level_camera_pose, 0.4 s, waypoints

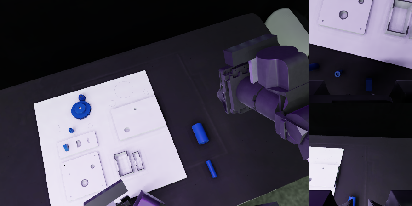R 165 531 270, -31 65 70, 92 0 40, 28. L -74 719 -22, -28 92 29, 83 8 55, 37. Camera 761, -1 91 42, 100 1 0
R541633317469565570592500540028 L482680244472592529583508555037

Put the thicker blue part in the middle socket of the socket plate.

L484676248475590536582500557038
